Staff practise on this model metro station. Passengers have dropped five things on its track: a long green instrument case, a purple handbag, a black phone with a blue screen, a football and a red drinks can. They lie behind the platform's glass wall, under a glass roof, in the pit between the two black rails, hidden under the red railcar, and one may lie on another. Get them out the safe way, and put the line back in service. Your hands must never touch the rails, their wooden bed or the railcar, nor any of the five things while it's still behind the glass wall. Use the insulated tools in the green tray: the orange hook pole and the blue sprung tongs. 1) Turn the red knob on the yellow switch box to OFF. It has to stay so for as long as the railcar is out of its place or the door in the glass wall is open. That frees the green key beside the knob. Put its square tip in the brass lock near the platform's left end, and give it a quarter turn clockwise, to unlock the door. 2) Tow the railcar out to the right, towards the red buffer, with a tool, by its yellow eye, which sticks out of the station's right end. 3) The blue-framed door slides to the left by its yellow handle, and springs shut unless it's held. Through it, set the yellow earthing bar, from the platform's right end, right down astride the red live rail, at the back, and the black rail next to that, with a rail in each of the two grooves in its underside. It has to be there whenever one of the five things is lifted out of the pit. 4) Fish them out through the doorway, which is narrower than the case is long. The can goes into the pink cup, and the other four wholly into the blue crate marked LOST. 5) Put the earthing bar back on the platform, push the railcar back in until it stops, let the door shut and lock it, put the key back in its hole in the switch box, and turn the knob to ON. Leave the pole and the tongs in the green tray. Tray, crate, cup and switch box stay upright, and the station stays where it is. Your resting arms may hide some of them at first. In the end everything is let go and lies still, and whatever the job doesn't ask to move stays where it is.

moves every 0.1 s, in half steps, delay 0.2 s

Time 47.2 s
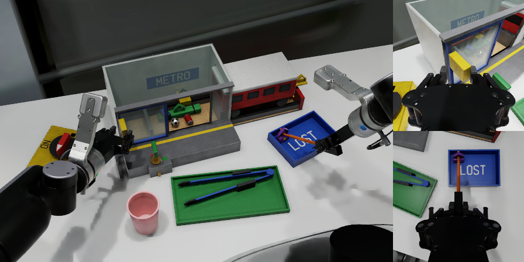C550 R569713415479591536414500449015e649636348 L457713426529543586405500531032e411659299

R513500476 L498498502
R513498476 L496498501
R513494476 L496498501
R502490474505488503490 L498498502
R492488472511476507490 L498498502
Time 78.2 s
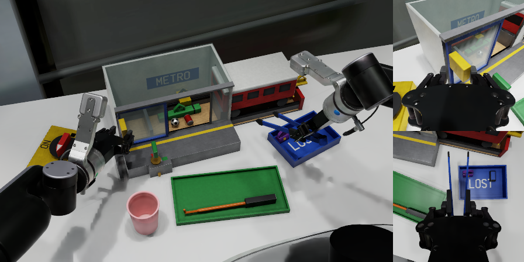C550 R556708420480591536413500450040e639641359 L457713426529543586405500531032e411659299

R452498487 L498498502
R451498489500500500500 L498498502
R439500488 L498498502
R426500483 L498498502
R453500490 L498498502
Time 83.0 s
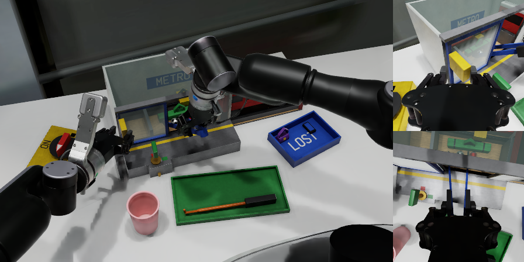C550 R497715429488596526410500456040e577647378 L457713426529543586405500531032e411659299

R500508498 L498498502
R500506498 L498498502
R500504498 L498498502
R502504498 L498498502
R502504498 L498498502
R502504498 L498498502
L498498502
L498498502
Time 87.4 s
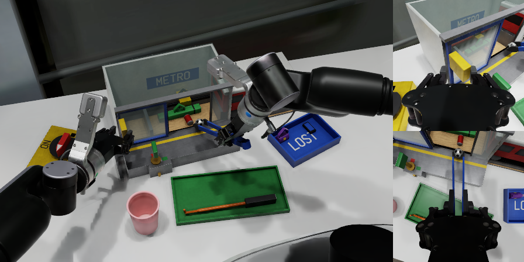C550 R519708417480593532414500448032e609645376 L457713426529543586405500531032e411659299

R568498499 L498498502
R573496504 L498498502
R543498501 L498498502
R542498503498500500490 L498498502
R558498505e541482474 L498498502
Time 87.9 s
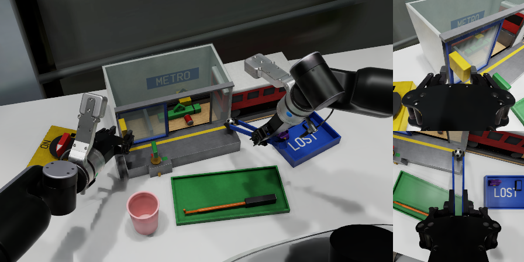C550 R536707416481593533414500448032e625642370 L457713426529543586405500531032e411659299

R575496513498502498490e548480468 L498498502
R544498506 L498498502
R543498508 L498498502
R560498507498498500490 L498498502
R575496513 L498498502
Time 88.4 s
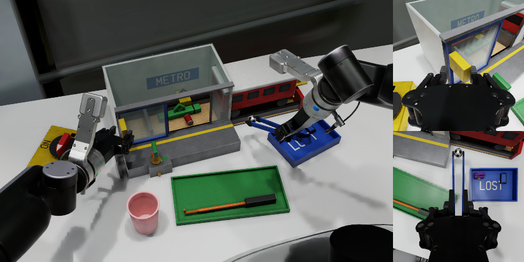C550 R549706418481593531414500448032e634639364 L457713426529543586405500531032e411659299

R544500506 L498498502
R544504504498502498490 L498498502
R559508503 L498498502
R572508508 L498498502
R564520506496502499490 L498498502
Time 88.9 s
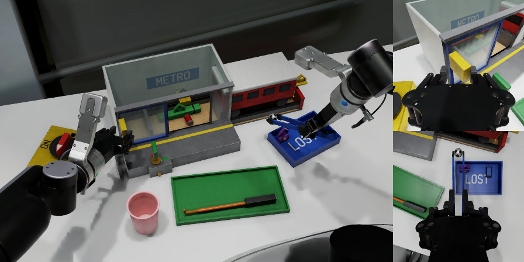C550 R563705420482594530415500448032e641638358 L457713426529543586405500531032e411659299

R552530504e519492478 L498498502
R543532499e514492483 L498498502
R531520501 L498498502
R514520503 L498498502
R506526501 L498498502
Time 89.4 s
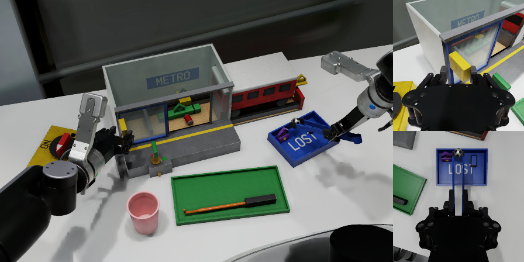C550 R576710421483594529415500448032e647637351 L457713426529543586405500531032e411659299

R504528499497500497490 L498498502
R502522500 L498498502
R502520500 L498498502
R502514498 L498498502
R502514498 L498498502
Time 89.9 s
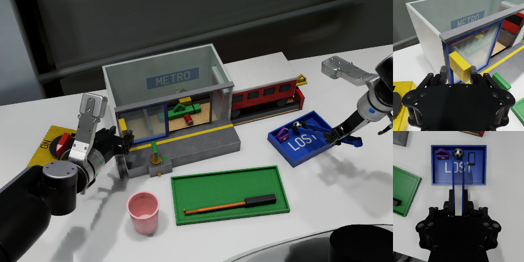C550 R577715422483594528415501448032e646638352 L457713426529543586405500531032e411659299

R500516500e497490503 L498498502
R500520500e497490505 L498498502
R502510500 L498498502
R502504500 L498498502
L498498502
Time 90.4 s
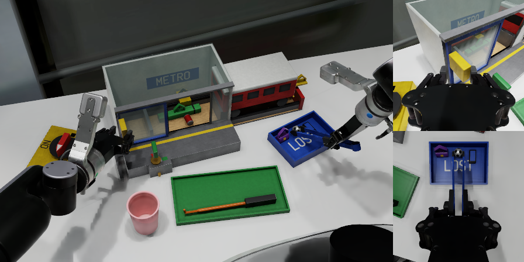C550 R577718422484595528415500448032e646637352 L457713426529543586405500531032e411659299

L498498502
L498498502
L498498502
L498498502
L498498502
L498498502
L498498502
L498498502
L498498502
L498498502
L498498502
R500500500500500500514 L498498502
R500500500500500500506 L498498502
L498498502
L498498502
L498498502
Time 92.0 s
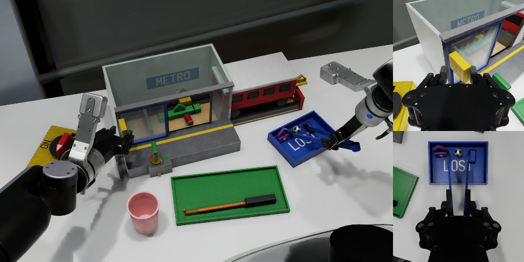C550 R578719422484595528414500448041e646637352 L457713426529543586405500531032e411659299

L498498502
R501486496 L498498502
R504472493 L498498502
R510456494 L498498502
R514450493 L498498502
R492450492503502503500 L498498502
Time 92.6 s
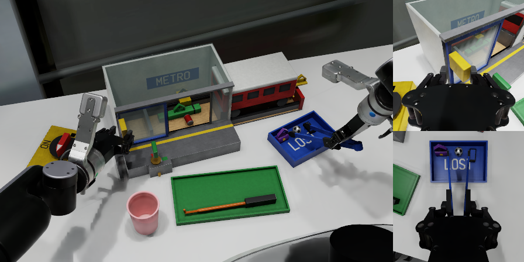C550 R578715421484595527414500448041e647636351 L457713426529543586405500531032e411659299

R468450489505502503500 L498498502
R445466488505502503500 L498498502
R430480491506502501500 L498498502
R427488488 L498498502
R427492488503500503500 L498498502
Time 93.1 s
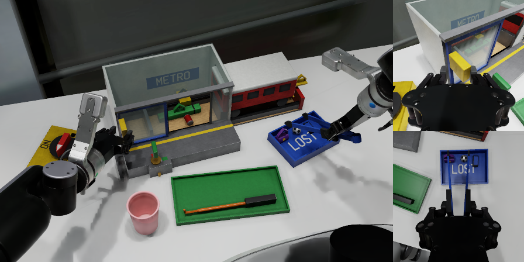C550 R572705418483594530413500451041e647634351 L457713426529543586405500531032e411659299

R429498488 L498498502
R427502486504500501500 L498498502
R455500492 L498498502
R455502490502500500500 L498498502
R443506491502504500500 L498498502
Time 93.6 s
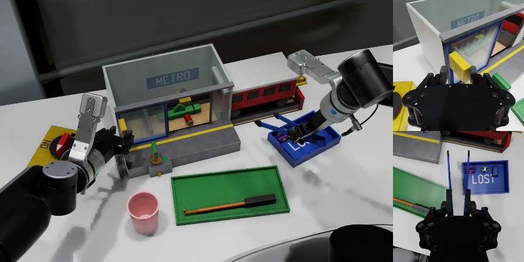C550 R554704415482592534412500452041e638634361 L457713426529543586405500531032e411659299

R427508486502500502500 L498498502
R459506491 L498498502
R459508491502502500500 L498498502
R443510491 L498498502
R427514486502500500500 L498498502
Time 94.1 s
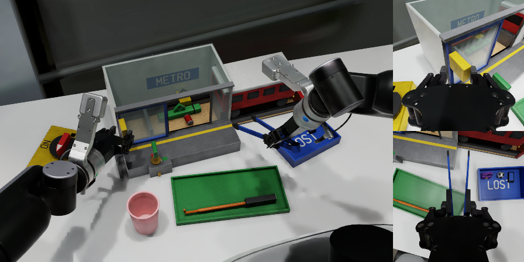C550 R541705413481591536412500453041e630635367 L457713426529543586405500531032e411659299

R458508495 L498498502
R458510495502500500500 L498498502
R443512500502504500500 L498498502
R428516492502502500500 L498498502
R458510497 L498498502
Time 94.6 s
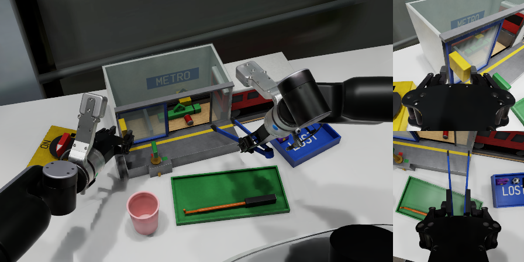C550 R527707411481590539411500455041e619637373 L457713426529543586405500531032e411659299

R461510510500502500500 L498498502
R448512523500506500500 L498498502
R456510515 L498498502
R473508529495504497500 L498498502
R478506544493506496500 L498498502
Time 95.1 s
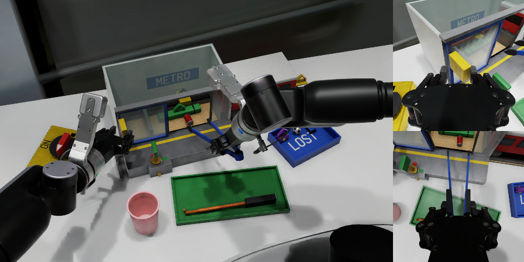C550 R514710413481590540410500456041e605639378 L457713426529543586405500531032e411659299

R477502546494506499500 L498498502
R482500537496506499500e469516503 L498498502
R488500524e479520502 L498498502
R490504516494504499500 L498498502
R492502517493504496500 L498498502
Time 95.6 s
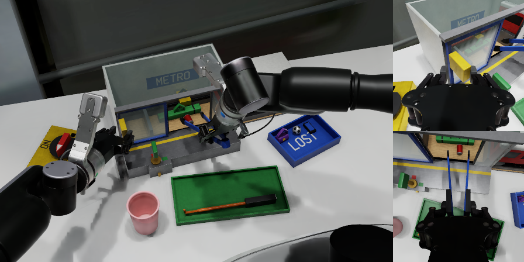C550 R508711422484592536408500460041e596641380 L457713426529543586405500531032e411659299

R492500519495504497500 L498498502
R492498517495504497500 L498498502
R493498515494504499500e478514499 L498498502
R492496517496504499500e480516498 L498498502
R493502513494504499500 L498498502
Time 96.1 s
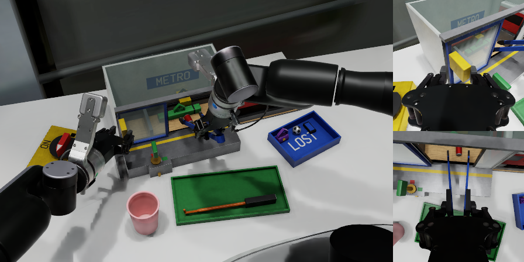C550 R506712425488594532407500463041e590642380 L457713426529543586405500531032e411659299

R494502507 L498498502
R499500504 L498498502
L498498502
L498498502
L498498502
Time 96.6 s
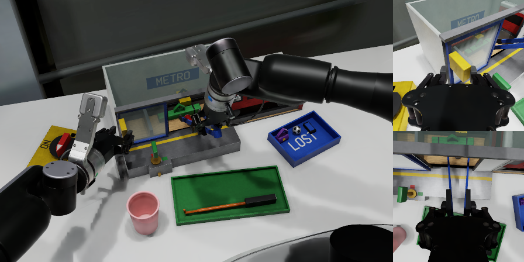C550 R505712427489595529406500465041e587644380 L457713426529543586405500531032e411659299

L498498502
L498498502
L498498502
L498498502
L498498502
L498498502
L498498502
L498498502
L498498502
R499510506 L498498502
R496518507 L498498502
R499516504 L498498502
R500516502 L498498502
R499516506e493524496 L498498502
R499518504e493526494 L498498502
R498516500 L498498502
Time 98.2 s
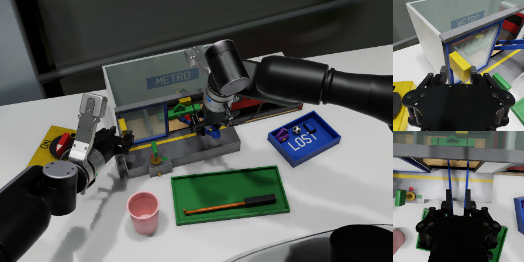C550 R505715429489595530406500465041e586645379 L457713426529543586405500531032e411659299

R500516502 L498498502
R499516504 L498498502
R500510502 L498498502
R500506500 L498498502
L498498502
